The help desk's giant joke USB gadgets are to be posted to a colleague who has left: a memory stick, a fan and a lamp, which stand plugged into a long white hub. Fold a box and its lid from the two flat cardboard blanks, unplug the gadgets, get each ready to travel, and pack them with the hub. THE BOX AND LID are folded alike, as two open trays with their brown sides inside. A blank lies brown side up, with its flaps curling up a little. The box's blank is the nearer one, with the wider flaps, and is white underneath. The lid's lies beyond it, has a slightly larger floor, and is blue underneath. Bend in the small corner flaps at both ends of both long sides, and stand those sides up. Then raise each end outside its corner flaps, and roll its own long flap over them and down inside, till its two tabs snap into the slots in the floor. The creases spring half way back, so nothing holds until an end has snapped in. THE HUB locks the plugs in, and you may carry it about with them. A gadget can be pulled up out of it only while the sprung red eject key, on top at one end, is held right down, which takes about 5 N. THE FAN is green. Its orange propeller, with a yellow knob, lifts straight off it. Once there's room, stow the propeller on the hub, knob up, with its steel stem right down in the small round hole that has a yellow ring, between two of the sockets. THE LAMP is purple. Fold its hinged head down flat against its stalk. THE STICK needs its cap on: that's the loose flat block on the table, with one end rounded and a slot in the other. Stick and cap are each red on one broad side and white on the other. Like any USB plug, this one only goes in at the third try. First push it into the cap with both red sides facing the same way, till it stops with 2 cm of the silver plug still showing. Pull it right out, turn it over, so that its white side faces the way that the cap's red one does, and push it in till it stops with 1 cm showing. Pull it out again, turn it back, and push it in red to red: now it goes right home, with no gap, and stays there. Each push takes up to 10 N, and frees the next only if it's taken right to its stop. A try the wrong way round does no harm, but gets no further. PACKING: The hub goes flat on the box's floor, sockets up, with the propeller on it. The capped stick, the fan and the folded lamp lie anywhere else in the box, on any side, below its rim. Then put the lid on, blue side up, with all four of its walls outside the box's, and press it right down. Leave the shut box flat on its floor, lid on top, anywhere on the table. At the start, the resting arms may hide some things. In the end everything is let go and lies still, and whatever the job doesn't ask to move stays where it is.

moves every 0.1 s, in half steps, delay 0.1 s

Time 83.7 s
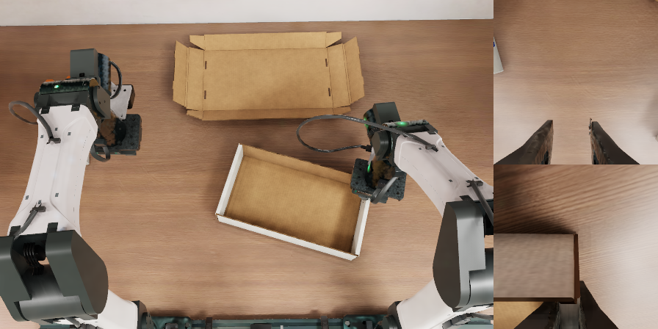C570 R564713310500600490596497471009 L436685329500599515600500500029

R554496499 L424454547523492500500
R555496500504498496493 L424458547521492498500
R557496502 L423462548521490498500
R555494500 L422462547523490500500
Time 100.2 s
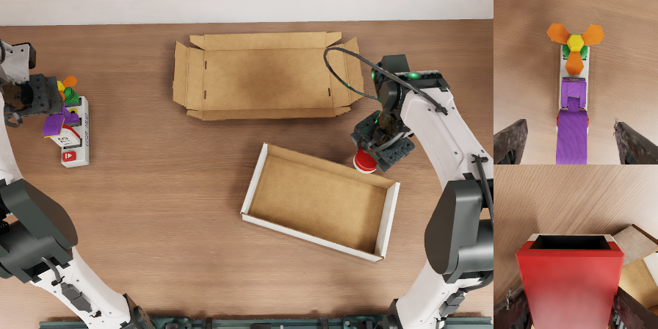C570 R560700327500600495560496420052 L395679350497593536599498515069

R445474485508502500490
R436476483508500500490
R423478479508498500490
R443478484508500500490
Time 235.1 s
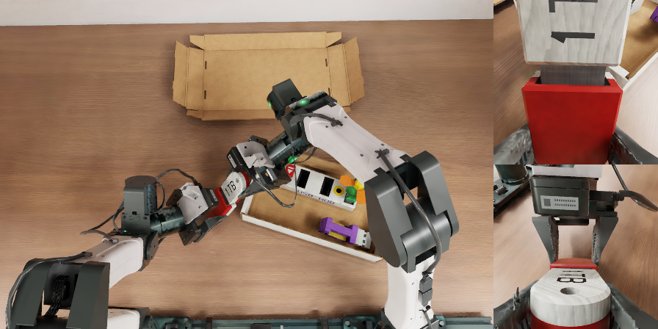C570 R492693309426553459454504589046 L484712304576554536544497410052

R504564473495494482490 L491528483492498509490
R504564473495494482490 L491528483492498509490
R505564474497494483490 L491528483492498509490
R505564474497494483490 L491528483492498509490
R505564474495494482490 L491528483492498509490
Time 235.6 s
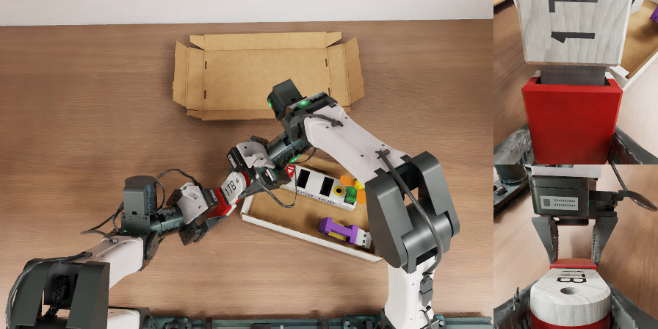C570 R492693309426553459454504589046 L484712304576554536544497410052

R505564474497494480490 L491528483492498509490
R505564474497494480490 L491528483492498509490
R505564474497494480490 L491528483492498509490
R505564474497494480490 L491528483492498509490
R505564474497494480490 L491528483492498509490
R505564474497494480490 L491528483492498509490
R505548480500494486490 L491528483492498509490
R504532487501496490490 L491528483492498509490
R503518491503498494490 L491528483492498509490
R503502497504498499490 L491528483492498509490
R503494500506500500490 L491528483492498509490
R504488504506500503490 L491528483492498509490
R511476505506500503490 L491528483492498509490
R517464508506500503490 L491528483492498509490
R521454512507500501490 L491528483492498509490
R527444518506500503490 L491528483492498509490
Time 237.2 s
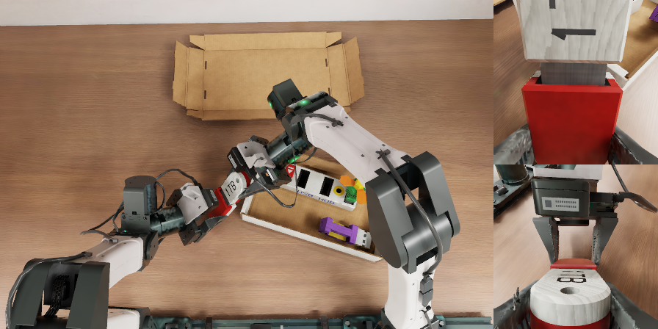C570 R493692309426554459454504588046 L484712304577554535544497410052

R530440521506502506490 L490528485490496507490
R530440521507502507490 L488528486492494509490
R523454517507502507490 L488528486492494509490
R517464517510502507490 L488528486492494509490
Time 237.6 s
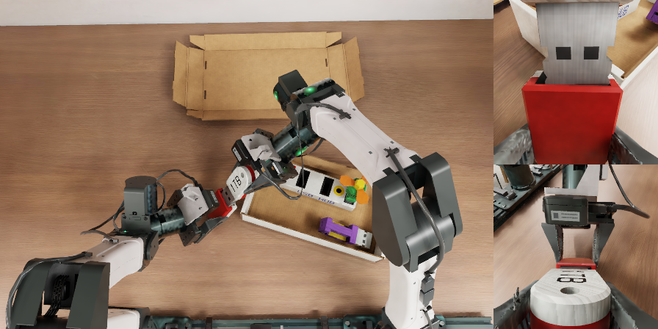C570 R495686309427553457452506588046 L484712304577554535543497410052

R514474517511502505490 L488530486489494509490
R514476517510504504490 L488530486489494509490
R514476517509504503490 L488528486492494509490
R516478515509504503490 L488528489492494509490
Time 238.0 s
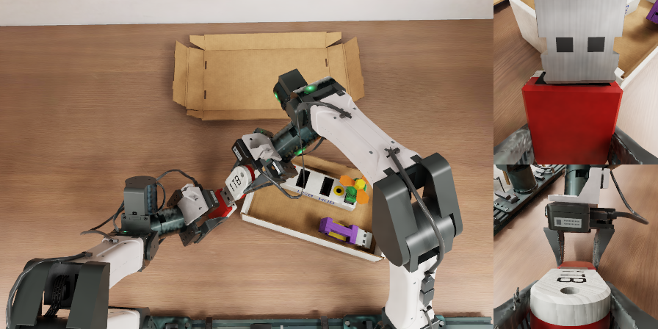C570 R495685309427553457452505588046 L484712304577553535543497410052

R517478517510504501490 L488530486489494509490
R517478517510504501490 L488528486489494509490
R517478517510504501490 L488528486490494510490
R517478517510504501490 L488528489492494509490
R517478517510504501490 L488528489492494509490
R514478514509504503490 L487528487492494509490
R512480511509502503490 L488528486489494509490
R506486506507500501490 L488528486489494509490
R503492503 L488528489492494509490
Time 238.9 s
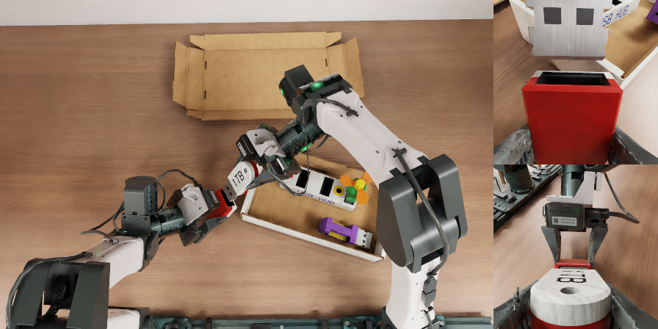C570 R496683311425553459453502588046 L484712304577553535543497410052

R504494501 L488528489492494509490
R504494501 L487528487492494509490
R504494501 L488530486489494509490
R504494501 L488528486489494509490
R504494501 L488528486492494509490
R504494501 L488528489492494509490
R503496503 L488528486490494510490
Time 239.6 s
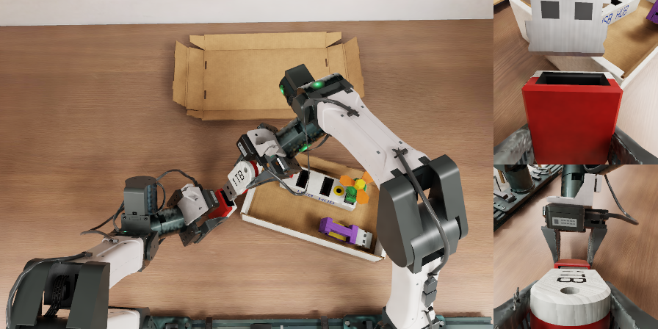C570 R497683311425553460453501588046 L484712304577553535543497410052

L488530486489494509490
L488528489492494509490
L488528489492494509490
R499498501481534490490 L488528486489494509490
R499496501463568481490 L488530486489494509490
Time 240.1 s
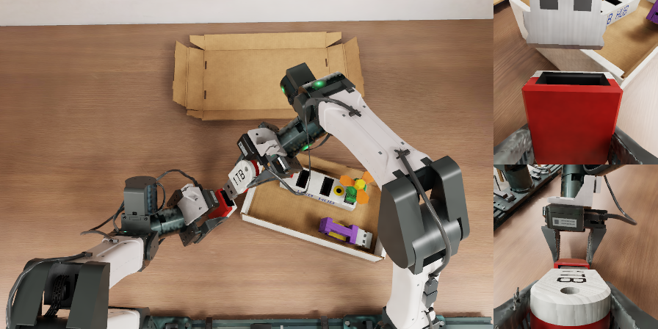C570 R497682312424553462454499589046 L484712304577553535543497410052

R504494490436598471490 L488528489492494509490
R507502481413612466490 L488528489492494509490
R507518481400620465490 L488528486489494509490
R503532483398626465490 L488528486489494509490
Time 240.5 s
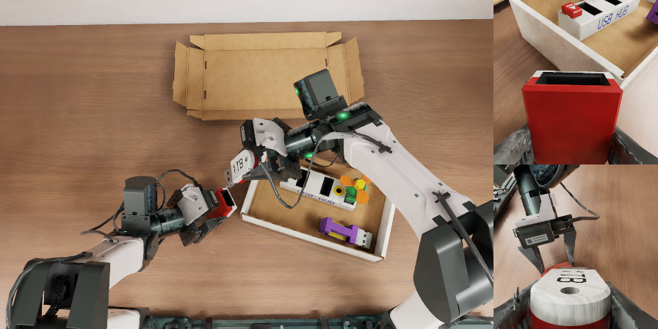C570 R497677314417555489494512599046 L484712304577553535543497410052

R504534487400632465490 L488528489492494509490
R508532497406636465490 L488528489492494509490
R511532505413638466490 L487528487492494509490
R514536511419636466490 L488528486489494509490
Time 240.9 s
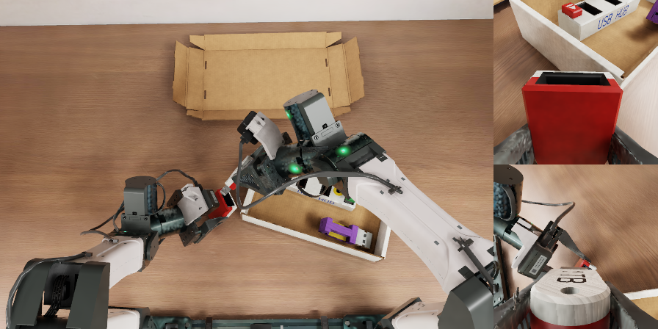C570 R495677311429570511557548566046 L484712304577553535543497410052

R514530517426636464490 L488528486489494509490
R509512528437634467490 L488528489492494509490
R506516531443634467490 L488528489492494509490
R508526530443634467490 L488528486492494509490
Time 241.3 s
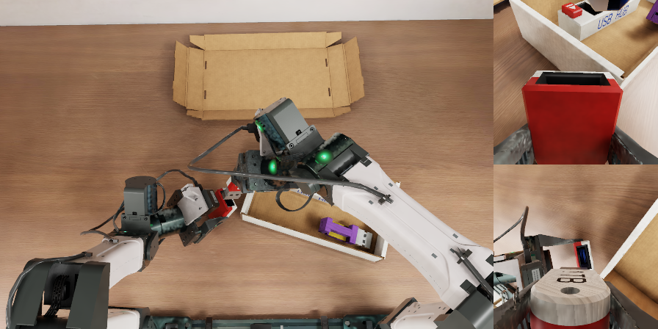C570 R497677310451586517587548510046 L484712304577553535543497410052

R506528525444632466490 L488528486489494509490
R503524525447632466490 L488530486489494509490
R499524524450630465490 L488528489492494509490
R495524520453628465490 L488528489492494509490
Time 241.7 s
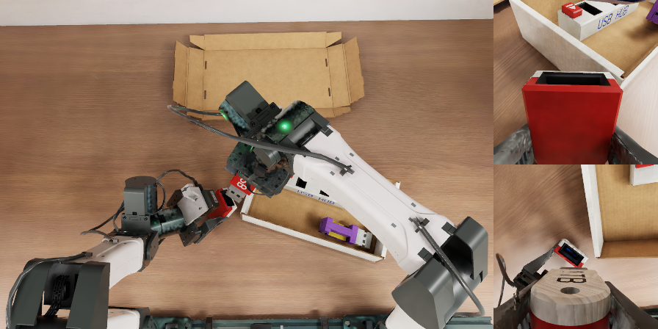C570 R499677310479597506580521443046 L484712304577553535543497410052

R492526517471592475490 L488528486489494509490
R492528517488556486490 L488530486489494509490
R496524510498530490490 L488528489492494509490
R499524507498516490490 L488528489492494509490
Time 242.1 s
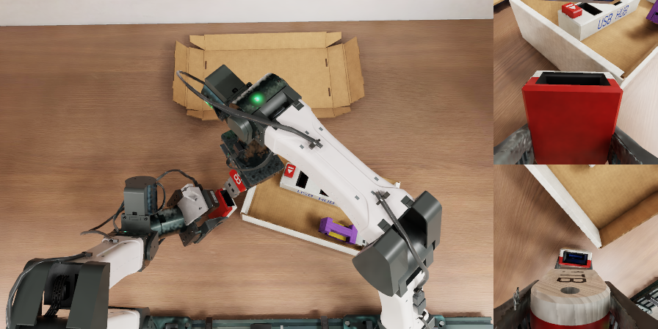C570 R498678312489599497550503414046 L484712304577553535543497410052

R500524506498510490490 L488528486489494509490
R500526506498506490490 L488528486489494509490
R500528506498504490490 L488528489492494509490
R500528506498504490490 L488528489492494509490
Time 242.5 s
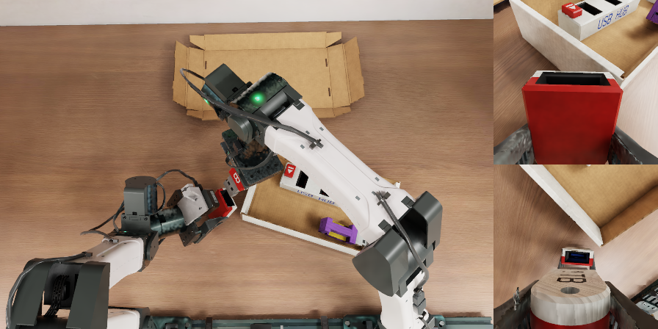C570 R498677312488599498547503412046 L484712304577553535543497410052

R500528506498504490490 L487528487492494509490
R500528506498502490490 L488530486489494509490
R500528506498502490490 L488528486489494509490
R500528506498502490490 L488528486492494509490
R500528506498502490490 L488528489492494509490
R500528506498502490490 L488528486489494509490
R500528506498502490490 L488530486489494509490
R501526504498502490490 L488528489492494509490
R501516504501502493490 L488528489492494509490
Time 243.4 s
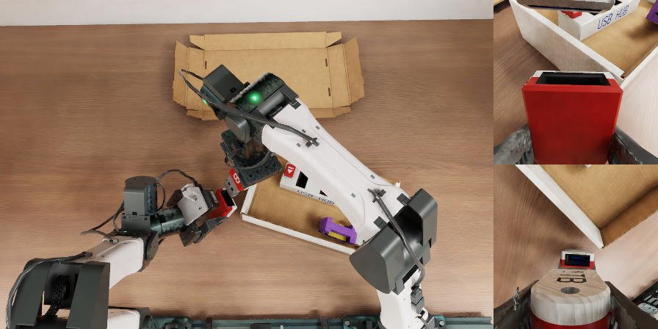C570 R498679313490599497546501411046 L484712304577553535543497410052

R501506501 L488528486489494509490
L488528486489494509490
L488528489492494509490
L488528489492494509490
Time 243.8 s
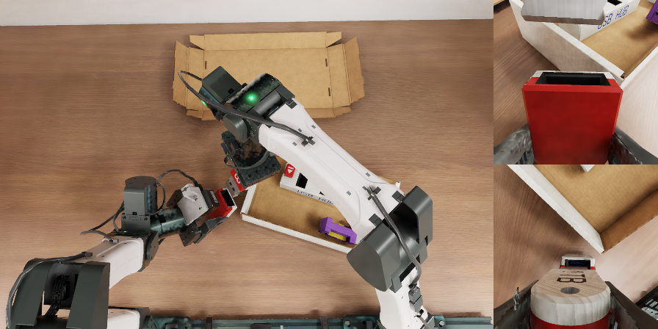C570 R498681313492600497545501411046 L484712304577553535543497410052

L487528487492494509490
L488528486489494509490
L488528486489494509490
L488528489492494509490
L488528489492494509490
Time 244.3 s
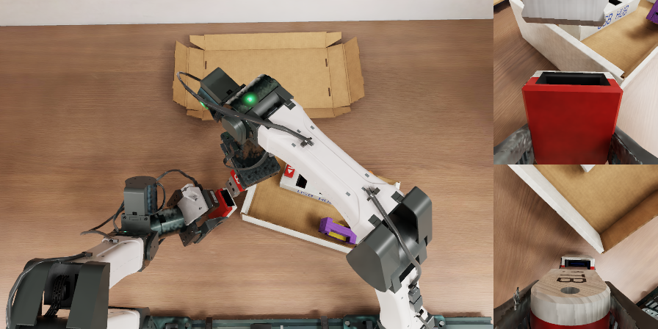C570 R498681313493600497545501411046 L484712304577553535543497410052

R499508496 L488528486492494509490
R494514494 L488530486489494509490
R491518494 L488530486489494509490
R490518496 L488528486489494509490
R491518497 L488528489492494509490
R493518496 L488528489492494509490
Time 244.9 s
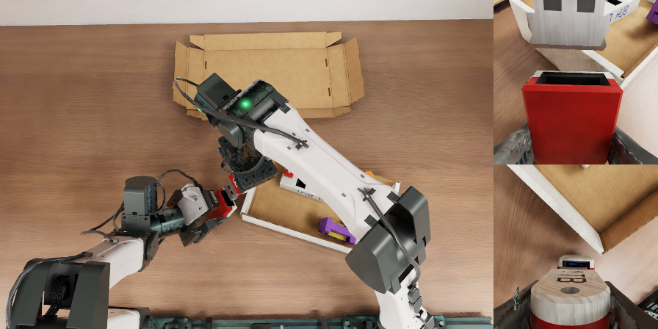C570 R497683312494600497545500411046 L484712304577553535543497410052

R494514497 L487528487492494509490
R497508497 L488528486489494509490
R497504500 L488528486489494509490
L488528489492494509490
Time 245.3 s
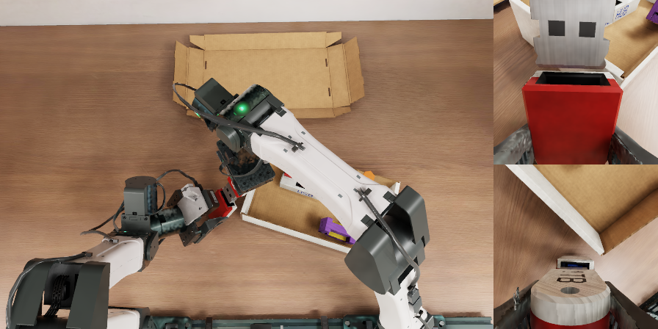C570 R496685311494600497545500411046 L484712304577553535543497410052

L488528489492494509490
L487528487492494509490
L488528486489494509490
L488528486489494509490
L488528489492494509490
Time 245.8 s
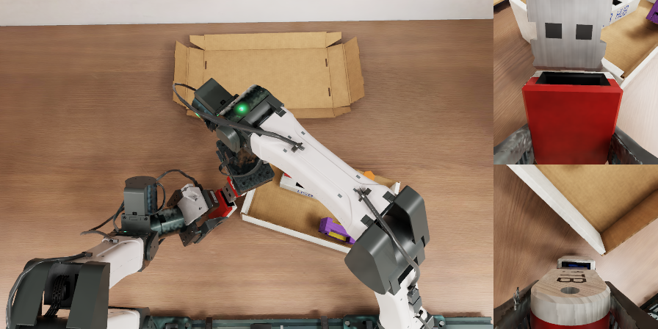C570 R496685311494600497545500411046 L484712304577553535543497410052

L488528489492494509490
L487528487492494509490
L488528486489494509490
R501500496 L488528486489494509490
R501502490499498499490 L488528489492494509490
R500504492 L488528489492494509490
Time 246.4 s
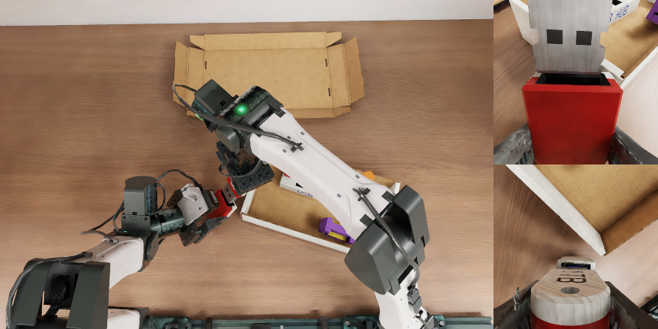C570 R496686311494600496545499411046 L484712304577553535543497410052

R496500496499498499490 L487528487492494509490
R496504499 L488528486489494509490
R494506500 L488528486489494509490
R492508500499498499490 L488528489492494509490
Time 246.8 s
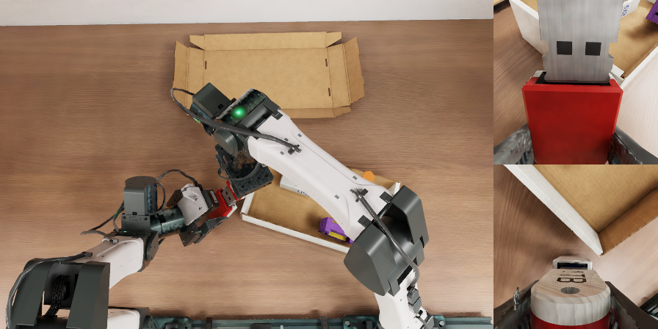C570 R496687310494600496546499411046 L484712304577553535543497410052

R492512500 L488528489492494509490
R490514502497498497490 L487528487492494509490
R489516503 L488528486489494509490
R489514503 L488530486489494509490
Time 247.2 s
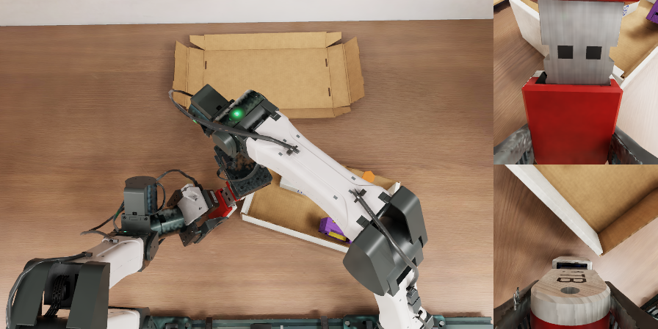C570 R496687310495600496547499412046 L484712304577553535543497410052

R489512500 L488528489492494509490
R490508499 L488528489492494509490
R490508499 L487528487489494509490
R490508499 L488530486489494509490
R490508499 L488528489492494509490
R490508499 L488528489492494509490
R490508499 L488528486489494509490
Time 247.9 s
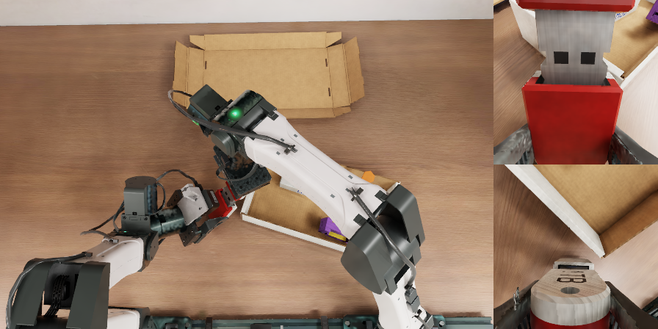C570 R495688310496600496547498412046 L485712304577553535543497410052

R493504499 L488528486489494509490
R496498501 L488528489492494509490
R497494503 L488528489492494509490
R497494503 L487528487492494509490
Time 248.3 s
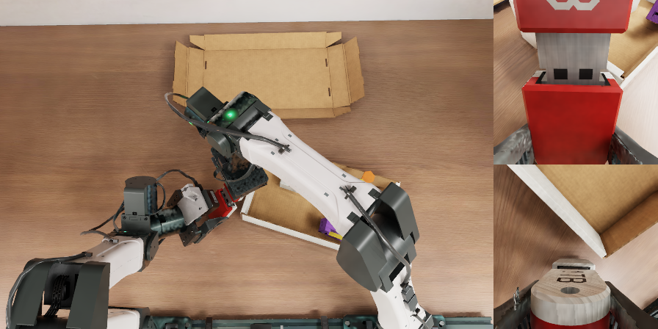C570 R494690310496600495547497412046 L485712304577553535543497410052

R497494503 L488528486489494509490
R497492503 L488530486489494509490
R497494503 L488528489492494509490
R497494503 L488528489492494509490
R497492503 L488528486489494509490
R499494501 L488528486489494509490
R497492503 L488528489492494509490
R499492501 L488528489492494509490
R497492503 L487528487492494509490
R497492503 L488528486489494509490
R497492503 L488528486489494509490
R499492501 L488528489492494509490
R499492501 L488528489492494509490
R499498499 L487528487492494509490
R500506494499502504490 L488530486489494509490
R500512489 L488528486489494509490
R501518484496502504490 L488528486490494510490
R498516482 L488528489492494509490
R497516480 L488528489492494509490
R497516480 L487528487492494509490
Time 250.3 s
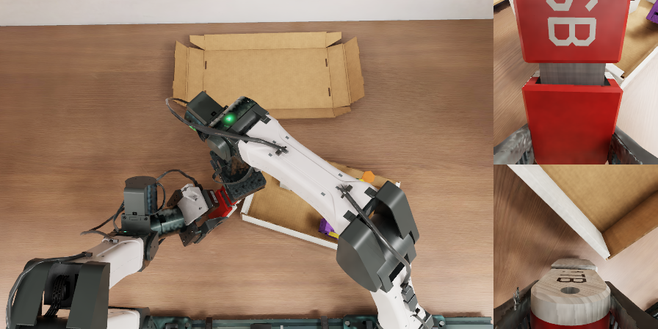C570 R493694309494600494547497412046 L485712304577553535543497410052

R498518479496500499490 L488530486489494509490
R495522476 L488528486489494509490
R492530473493498499490 L488528486490494510490
R494528475492498500490 L488528489492494509490
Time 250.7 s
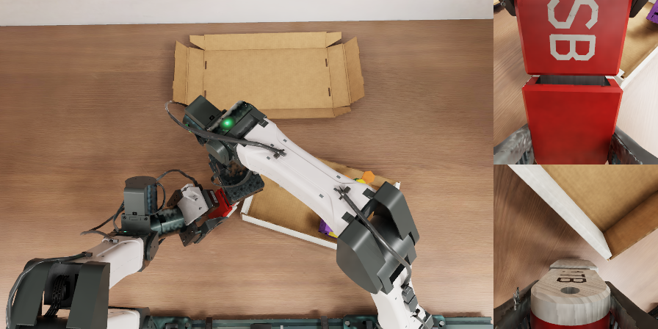C570 R492694309495600495546498411046 L484712304577553535543497410052

R495528473490498499490 L488528489492496509490
R494530472489498500490 L488528486492496509490
R491534469489498500490 L487528487492496509490
R491538466487496499490 L490528487492496509490
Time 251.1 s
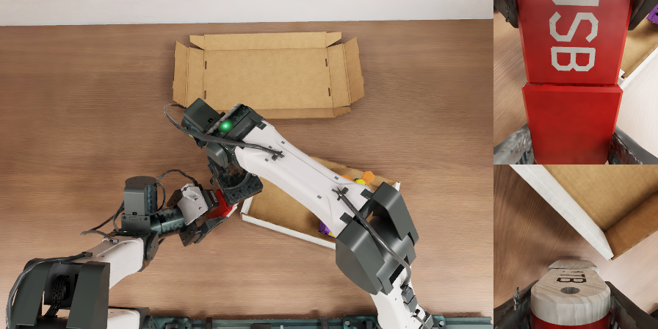C570 R492695309495600495546498411046 L484712304577553535543496410052

R488542463486496497490 L490528487492496509490
R485548461484496499490 L490528487492496509490
R487548462484496499490 L490528487492496509490
R487546462484496499490 L488528489492496509490
R487546462484496499490 L488528489492494509490
R487546462484496499490 L488528489492496509490
R487546462484496499490 L488528486492496509490
R487546462484496499490 L488528486492496509490
R487546462484496499490 L490528487492496509490
R487546462484496499490 L490528487492496509490
R487546462484496499490 L490528487492496509490
R487548462484496499490 L488528489492494509490
R487548462484496499490 L488528489492496509490
R487546462484496499490 L488528486489496509490
R492536470489498497490 L488528486492496509490
R497524480493498499490 L488526489492496509490
R500512489497500500490 L490528487492496509490
R506500497503502500490 L490528487492496509490
R506502497501502499525 L490528487492496509490
R504502496500502500525 L488528489492494509490
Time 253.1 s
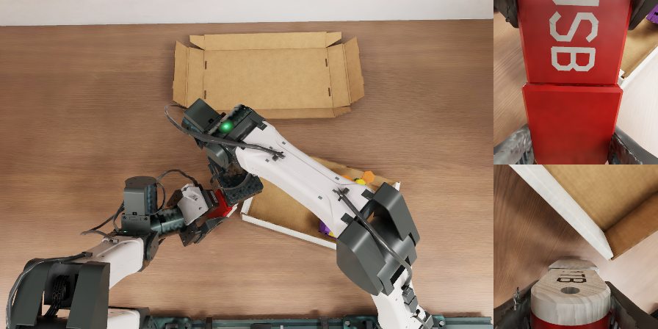C570 R492695309494600495546499411050 L484712304577553535543497410052

R506502494500502500516 L488528489492494509490
R507502496 L488528486489494509490
R507502496 L488528486490496510490
R507502496 L488528489492496509490
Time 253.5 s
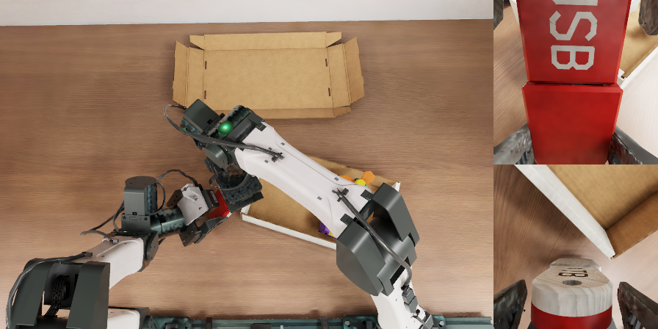C570 R491695309494600496546499411070 L484712304577553535543497410052

R524472504 L488526489492496509490
R540442511 L488528489492494509490
R554416519501498501500 L488528489492496509490
R559400532507498507500 L488528486492494509490
R587418525514480503500 L490528487492496509490
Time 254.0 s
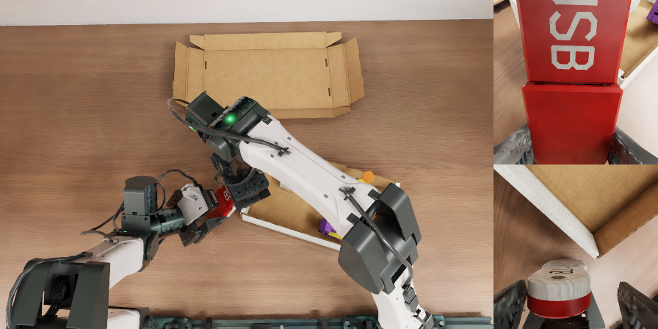C570 R496690309497600492545494411070 L484712304577553535543497410052

R605438515521462498500 L488528486489496509490
R630460501524448490493 L488528486489494509490
R641476498524442484493 L488526489492496509490
R646484499524438481491 L487482490494496506490
